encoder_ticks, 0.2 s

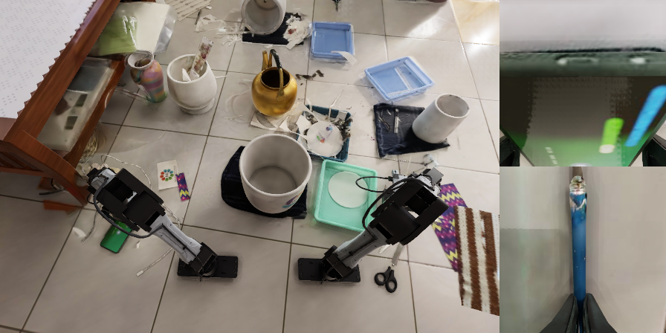R joints -49 106 62 -39 -7 -41, 237 -447 14, 17 -2 -99, -13 -99 0, 7. L joints 57 117 76 -53 -21 78, 142 524 14, -34 14 -93, -38 -92 0, 80. Camera -129 41 971, 47 3 -88, 3 -100 -2
1489,3257,2753,1609,1974,1579,7,2694,3384,2914,1445,1811,2938,80

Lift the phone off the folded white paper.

1497,3248,2764,1587,1985,1587,0,2693,3378,2922,1433,1824,2932,39
